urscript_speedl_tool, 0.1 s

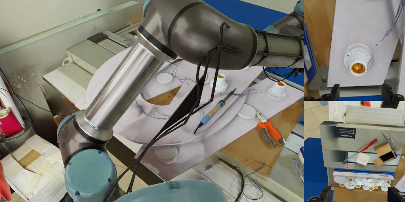R 567 293 174, 33 87 37, -78 3 63, 88. L 546 586 779, 25 94 24, -69 0 73, 69. Camera 768, 0 70 72, 100 0 0

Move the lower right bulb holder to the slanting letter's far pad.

halt
